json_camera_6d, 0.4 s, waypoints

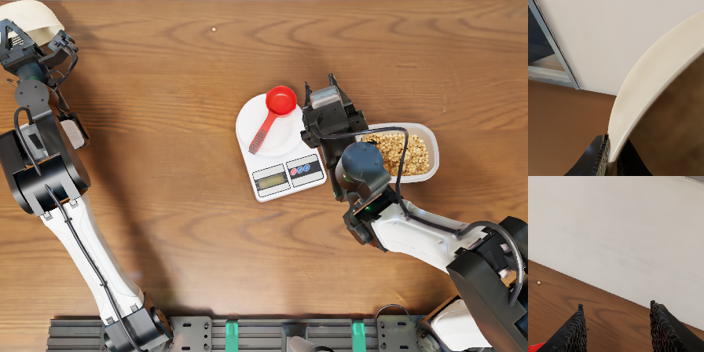R 96 -151 738, -22 -93 29, 91 -30 -29, 40. L -499 -290 861, -45 -89 -6, -13 0 99, 4. Camera 883, -1 -31 -95
{"right": {"position": [0.096, -0.151, 0.738], "rotation": [-0.356, -0.198, -0.913, 0.908, -0.304, -0.288], "gripper": 0.040}, "left": {"position": [-0.499, -0.290, 0.861], "rotation": [0.882, -0.455, 0.119, -0.133, 0.000, 0.991], "gripper": 0.004}}

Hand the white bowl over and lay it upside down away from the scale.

{"right": {"position": [0.096, -0.151, 0.737], "rotation": [-0.350, -0.199, -0.915, 0.909, -0.308, -0.281], "gripper": 0.040}, "left": {"position": [-0.502, -0.286, 0.871], "rotation": [0.883, -0.448, 0.139, -0.153, 0.005, 0.988], "gripper": 0.000}}
